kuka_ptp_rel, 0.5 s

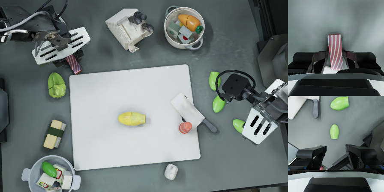R joints 32 -19 43 6 66 77, -145 -291 113, -7 -8 -99, 70 -71 1, 42. L joints 23 8 35 0 48 -88, 114 173 15, -1 2 -100, 33 -94 -2, 25. Camera -186 6 846, 20 -3 -98, -15 -99 0

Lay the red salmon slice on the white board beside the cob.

R: GRIP(42.8)
L: PTP_REL {A1 0.11, A2 -4.12, A3 -1.90, A4 -0.30, A5 5.55, A6 0.33}
L: GRIP(18.6)
